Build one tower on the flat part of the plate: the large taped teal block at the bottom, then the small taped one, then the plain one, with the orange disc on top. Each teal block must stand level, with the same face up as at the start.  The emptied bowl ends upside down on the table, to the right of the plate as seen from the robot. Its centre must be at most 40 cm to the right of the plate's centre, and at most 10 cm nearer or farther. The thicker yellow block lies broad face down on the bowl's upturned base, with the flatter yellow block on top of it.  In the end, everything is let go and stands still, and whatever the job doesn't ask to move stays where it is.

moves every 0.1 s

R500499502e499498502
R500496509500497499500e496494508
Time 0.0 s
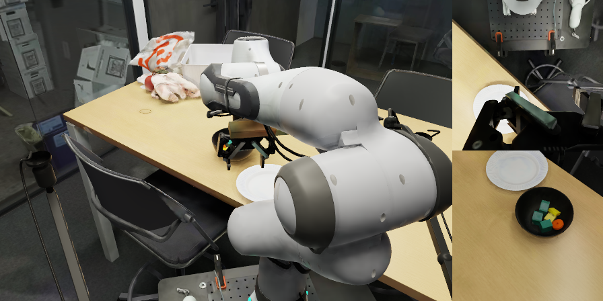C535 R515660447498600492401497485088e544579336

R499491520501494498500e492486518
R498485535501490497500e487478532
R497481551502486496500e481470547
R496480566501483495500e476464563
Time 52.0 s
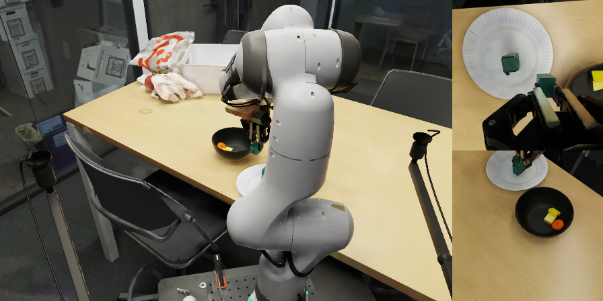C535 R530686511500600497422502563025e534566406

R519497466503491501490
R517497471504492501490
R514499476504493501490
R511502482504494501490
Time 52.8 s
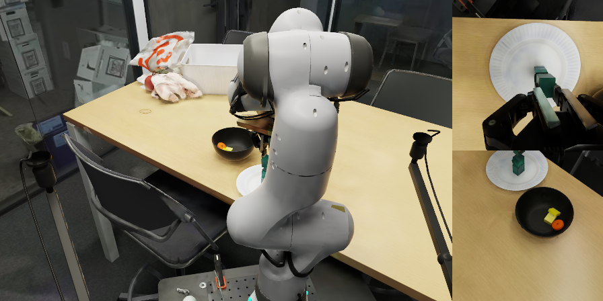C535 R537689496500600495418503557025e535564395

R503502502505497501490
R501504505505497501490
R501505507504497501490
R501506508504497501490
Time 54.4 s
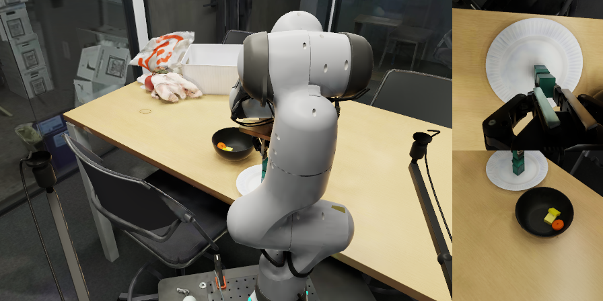C535 R538692497499600499416500554025e535564395

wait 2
R500500501
hold
R500501501
R500502501
R500502501
R500502501
R500502501500500500516
R500502501500500500516
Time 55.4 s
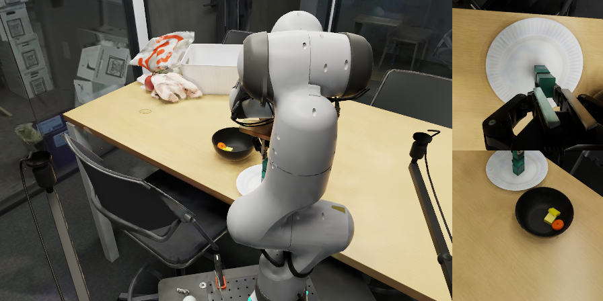C535 R538692497499600499416500554028e535564395

R500502501500500500516
R500502501500500500509
hold
hold
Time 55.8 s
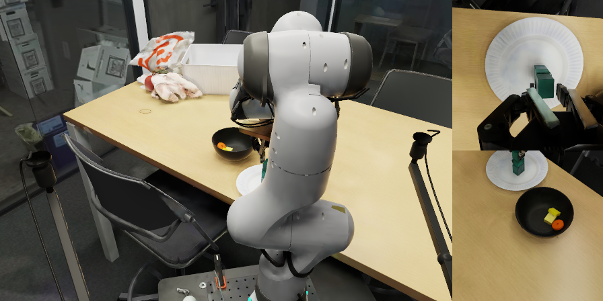C535 R538693497499600499416500554041e535564396

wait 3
R500492500
R500485500
R500476499
R500468496
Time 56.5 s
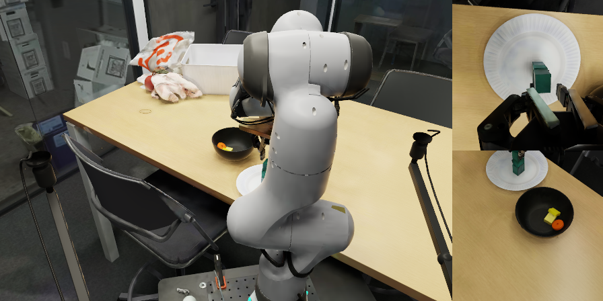C535 R538690499499600501416499554041e535564396

R493466500500500500500
R487466505501500500500
R477474513502500500500
R470482519502501500500
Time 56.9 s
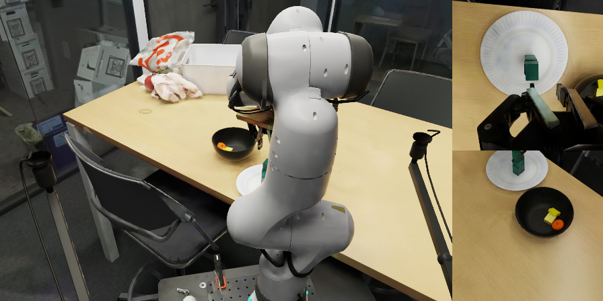C535 R535682504499600504415497553041e534564394

R467490521502502500500
R465495526502502500500
R464500531503502500500
R464502535504502500500
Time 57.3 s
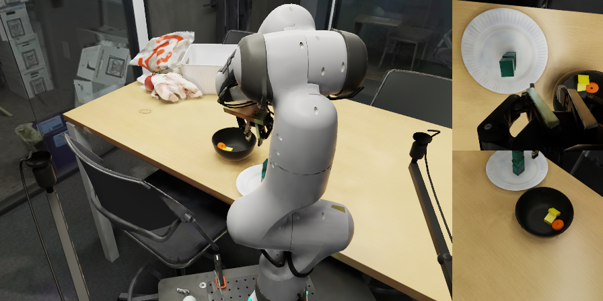C535 R525679511499600508416494554041e533564397

R474503528503502499500
R475503529503502499500
R475502531504502498500
R470501535505502498500
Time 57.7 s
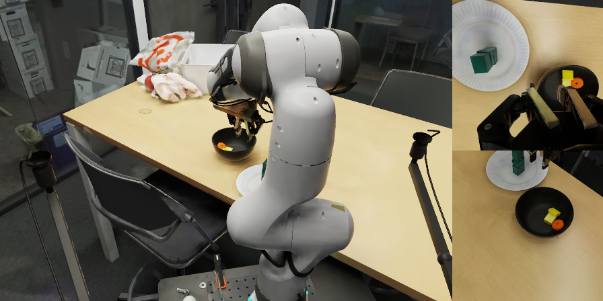C535 R517680520498599512417491554041e532566404

R476501527503501498500
R474505528503501498505
R474508531504501498505
R471511535505501498505
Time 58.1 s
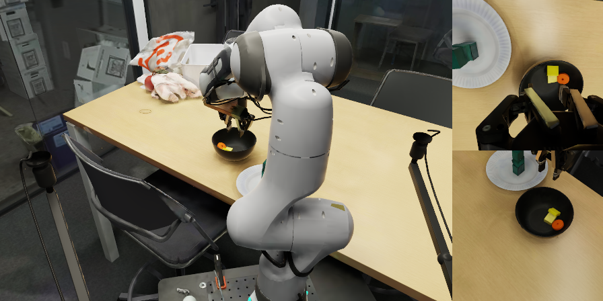C535 R509681528498599516417489554046e531568410

R477510527504501498500
R482518520502501498500
R489522515
R492524512
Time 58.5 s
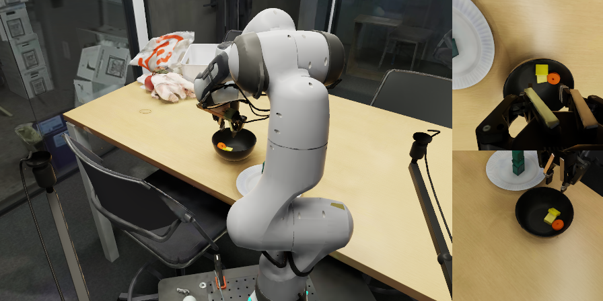C535 R504686534498598518417488554047e531571417

R493523510
R494519508
R495514506
R497510504
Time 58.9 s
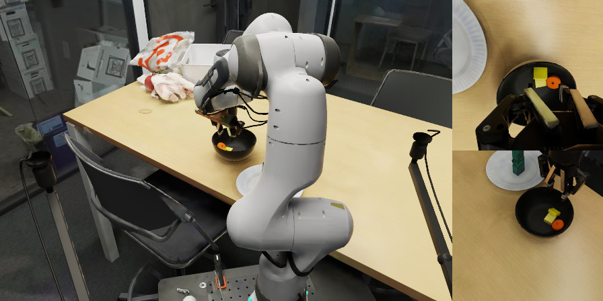C535 R502692536498598518417488554047e530573422

R498509503
R499509502
R500509501
R500510501
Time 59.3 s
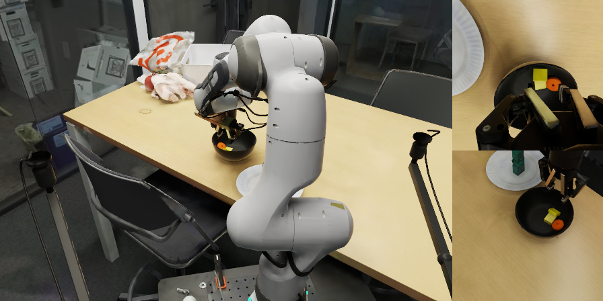C535 R502694536498598518417488554047e530574424

R501508501
R501505501
R501502500
hold
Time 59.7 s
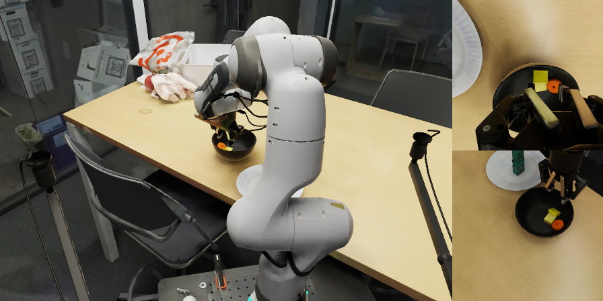C535 R501696536498598518417488554047e530574425

R502500500502501498500
R502500500502501498500
hold
R501501498
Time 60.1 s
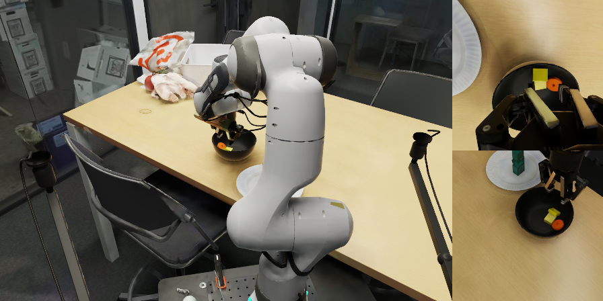C535 R502696537499598519417489555047e530574425

R501501497
R501501497
R501500497
R501500498
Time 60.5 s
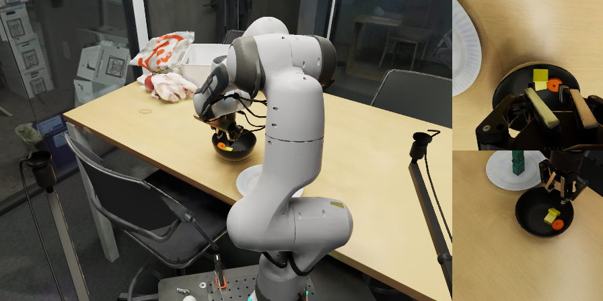C535 R502696537500598520417489555047e530574425

R501499498
R501499498
R501498499
R501498499
R500503500502502499500
R500509501504504499500
R500514501504503499500
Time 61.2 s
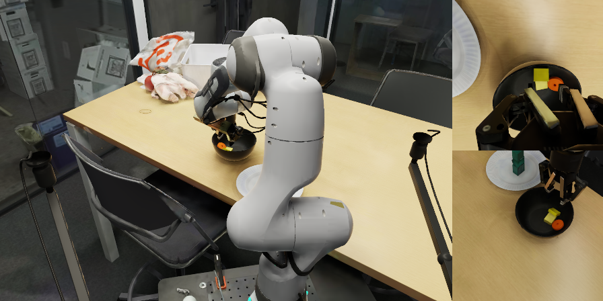C535 R502697537501598522418488556047e530575425

R499519501502502500500
R499521503
R499522506
R499519508
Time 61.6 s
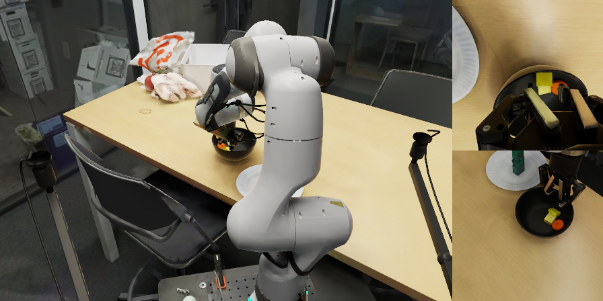C535 R502701536501597523419487557047e529575426

R498517508
R498515508
R497513509
R497513509
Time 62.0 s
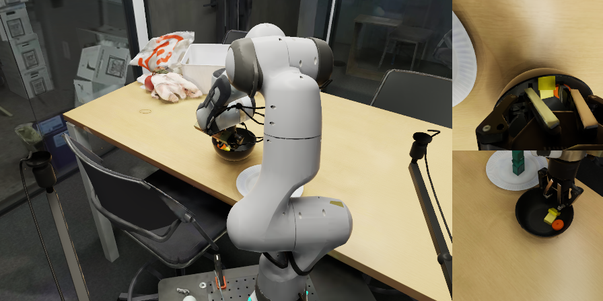C535 R503705536501597523419487557047e529577428

R497512510
R497512510
R497512511
R497510511
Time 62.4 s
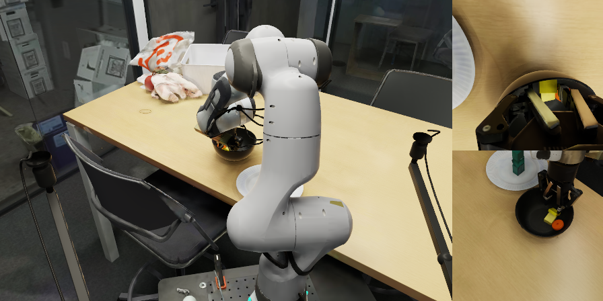C535 R503707536501597523419487557047e529577429

R497508511
R497506510
R497506510
R498506508
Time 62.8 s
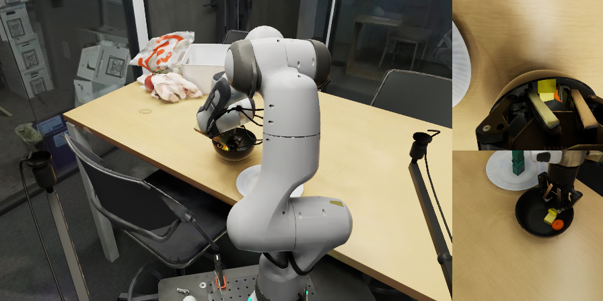C535 R502708538501597523419487557047e529578431

R498505506
R500502503
R500500501
R501498499
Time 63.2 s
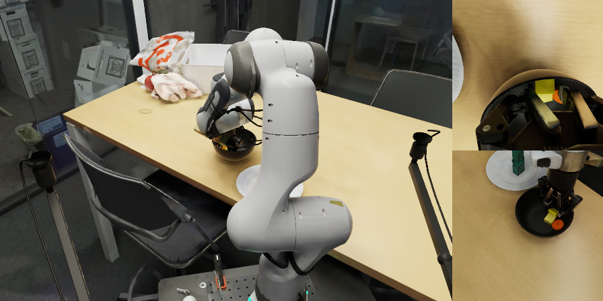C535 R502709540501597523419487557047e528580433

R501497498
R501497498
R501498497
R501498497
R501498497
R501498497
R501498497
R501498497
R501498497
R501498497
R501499497
R501500496
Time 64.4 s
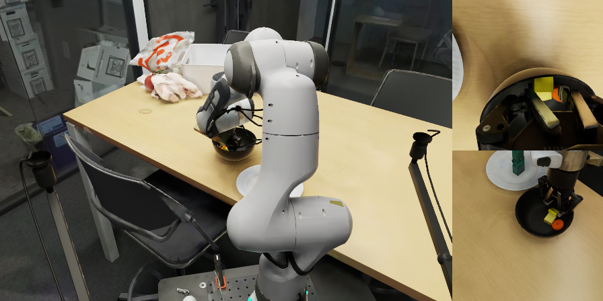C535 R502709540501597523419487557047e528580432

R501500497
R501500497
hold
hold
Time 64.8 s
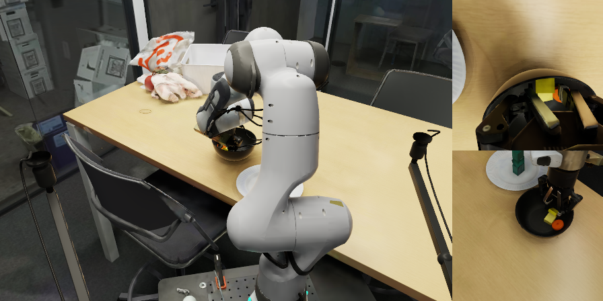C535 R502709539501597523419487557047e528579432

hold
R500500500500500500460
R500500501500500500460
R500500501500500500460
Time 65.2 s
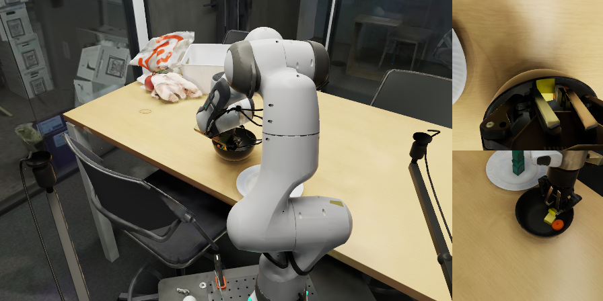C535 R502709539501597523419487557032e528579432

R500501501500500500466
R500501501500500500469
R500501501500500500469
R500501501500500500469
hold
R499493499
R499486497
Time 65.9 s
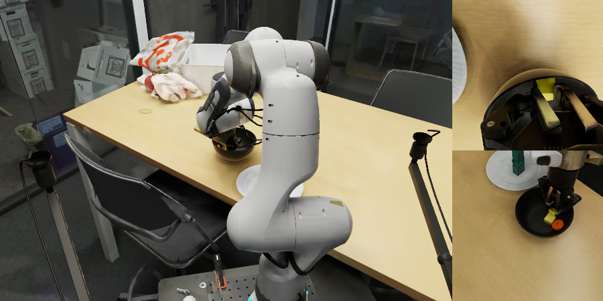C535 R502708539501597523419488557031e528579431

R499473494
R498463490
R500455488498497501490
R501452486495494501490
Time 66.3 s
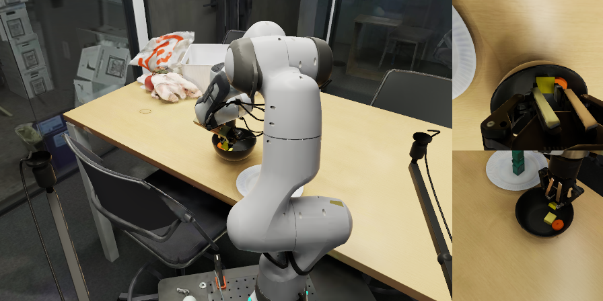C535 R503699538503597523419489557031e529576426

R515460486491489502490
R529469488488485502490
R530481494490487503490
R534491498490486503490
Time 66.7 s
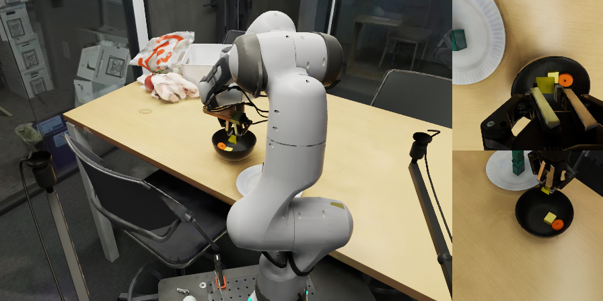C535 R511689533501599513413495550031e531572420

R535497498489485503490
R530500499489485503490
R532500500489484504490
R534501502489484504490
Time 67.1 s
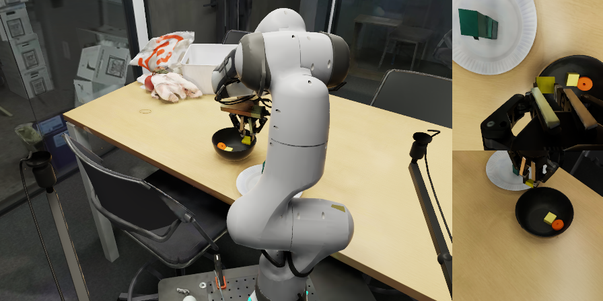C535 R523688530501600501408500538031e534572420

R530502504490485505490
R533504506489485505490
R536504506488484505490
R532505507489485505490
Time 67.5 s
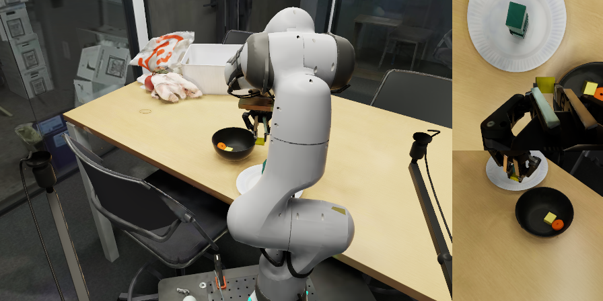C535 R535688527501599489403503525031e537573423

R536505508489485505490
R539505508488484505490
R536505509490485504490
R540506509490484503490
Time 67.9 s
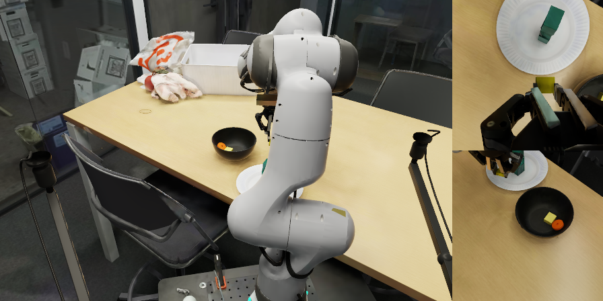C535 R546687524500597478401503512031e541576427

R543506508489484503490
R539506508490485503490
R541509509489484503490
R544512508488483503490
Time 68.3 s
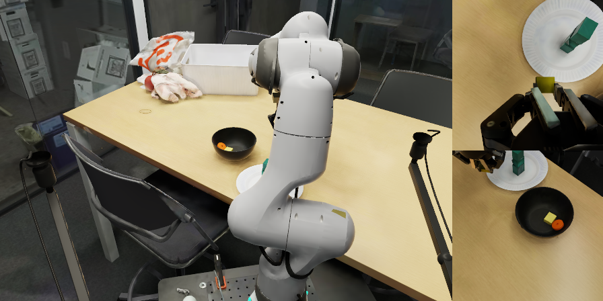C535 R558687522504594467400503498031e544580432

R540513509490485503490
R534526510493489503490
R528537511495492503490
R523542510496493503490
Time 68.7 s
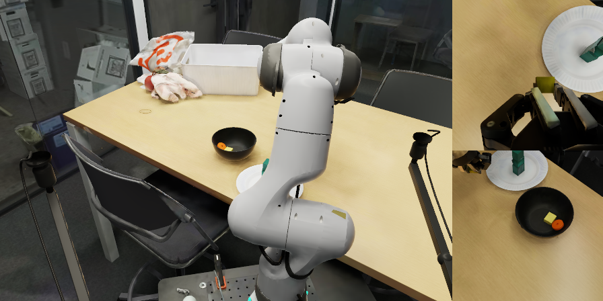C535 R567692521507591459401502488031e547585437

R516544510498495503490
R510541512500496503490
R506536515502497503490
R504531516503497503490
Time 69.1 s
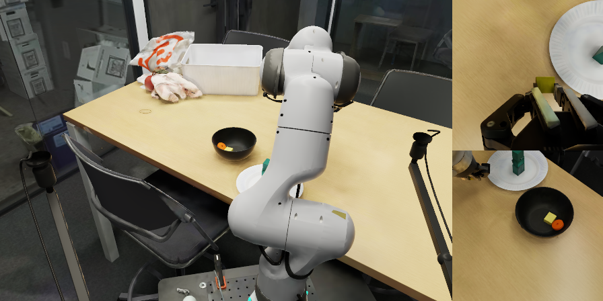C535 R569702520507589456401501487031e548589441

R504524516503497502490
R505521516504497502490
R505520516504497502490
R504518515504498502490
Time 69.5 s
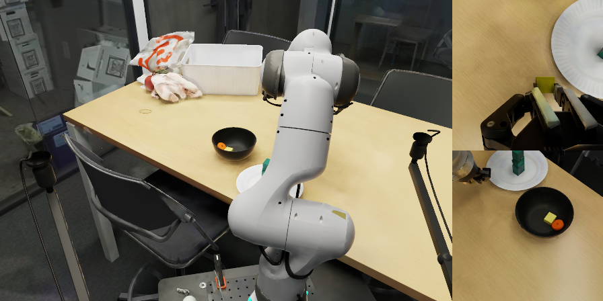C535 R569705520507589456401501486031e548590443

R504518514503498502490
R504518514503498502490
R504518514503498502490
R504519514504498502490
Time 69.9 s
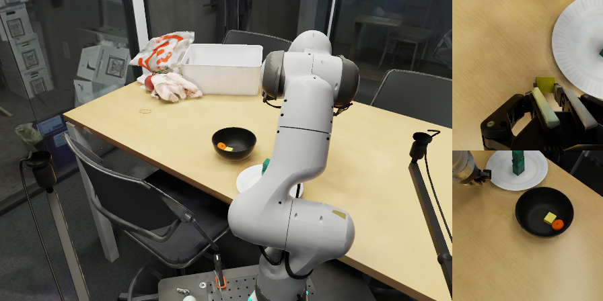C535 R569707520507589456401501486031e549591443

R504519514504498502490
R504518514503498502490
R504516513503498502490
R504514513503498502490
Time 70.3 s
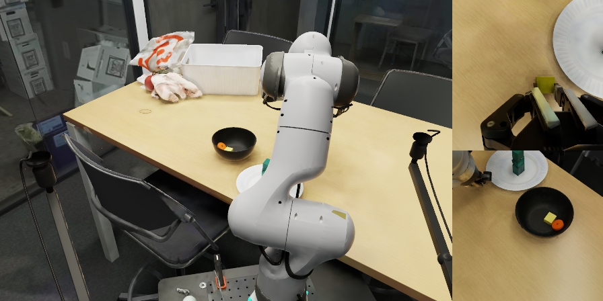C535 R569709520507589456401500486031e549592444

R504513514504498502490
R504512514504498502490
R504512514504498502490
R504511511502498502490
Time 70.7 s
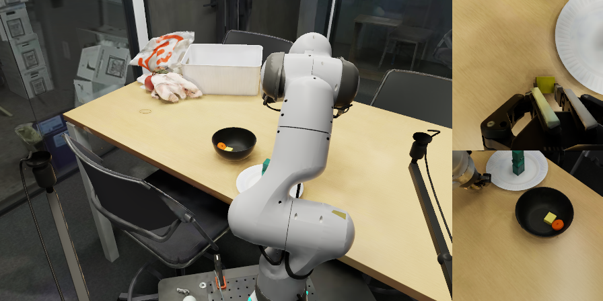C535 R570710522507590458401500485031e549593444

R503508508
R501504505
R499501503
R498498501
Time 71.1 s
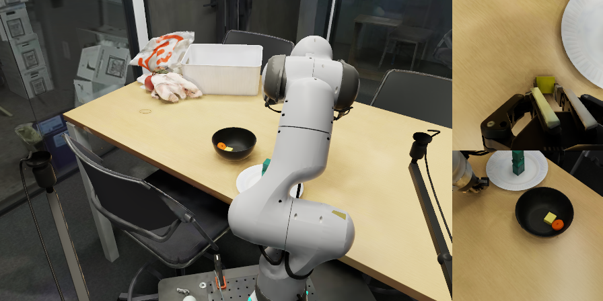C535 R571712524506591458401499484031e550595446

R497497500
R498498499
R499498498
R500499497
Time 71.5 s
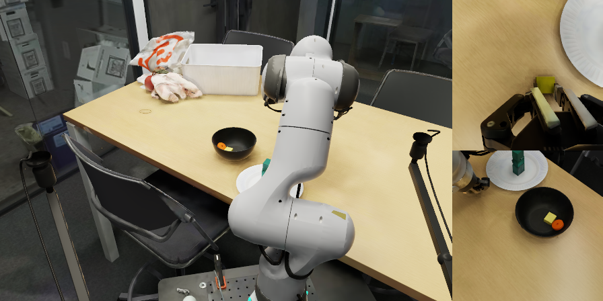C535 R570712525506591459401499484031e550595446

R500499497
R500499497
R500499497
R500499497
R499499497
R499499497
R499499497
R499499497
R500499497
R500499497
R500499498
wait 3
R500499499
R500500499
R500501499
hold
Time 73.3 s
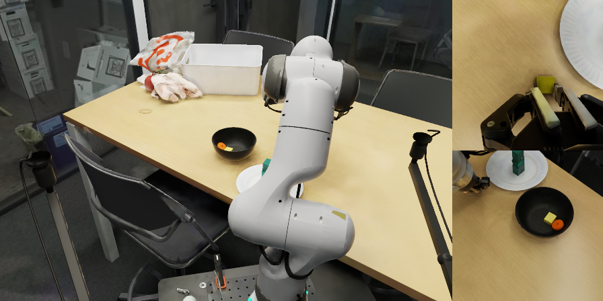C535 R570712524506591458401499484031e550595446

R500502500
hold
R500501501501501499516
R500501501501501499516
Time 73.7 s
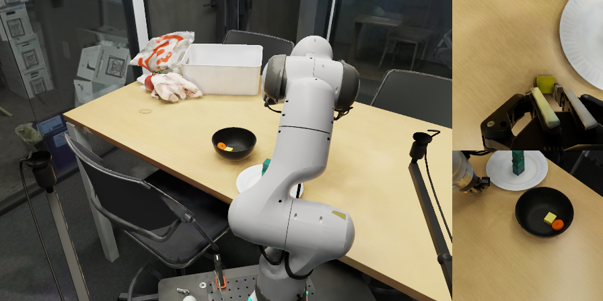C535 R570713523506590458401499484034e550595446

R500501501501500500516
R500501502501500500509
R500501502
R500501502
R500502502
R500502502
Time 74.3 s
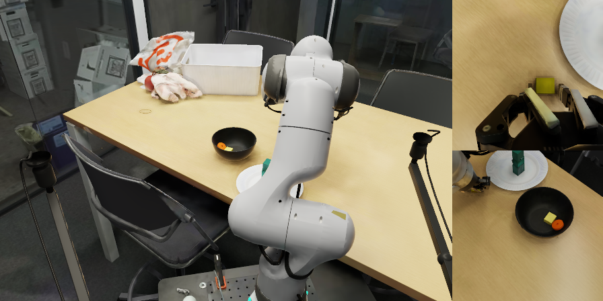C535 R570713523506590458401499484047e550594446

R500502502
hold
hold
hold
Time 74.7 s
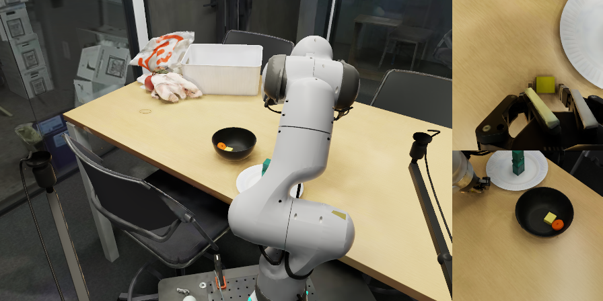C535 R570713524506591458401499484047e550594446

hold
R500493500
R500485500
R500474500
R500466499
R498458497501496502500
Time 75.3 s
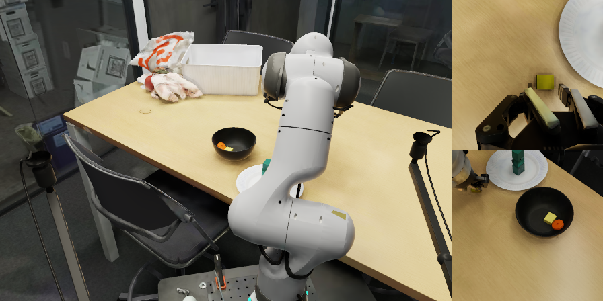C535 R571707525507592461401500484047e550592444

R495455496502491504500
R486455497503486506500
R478457497504484507500
R466468499505482508500
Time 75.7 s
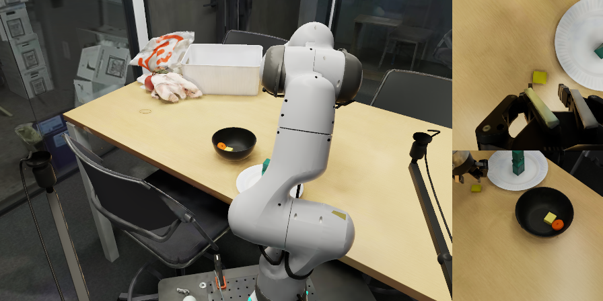C535 R568695527508594466404499473047e548586438

R458478502506480509500
R462488503506483508500
R459496505506483509500
R458499507507483509500
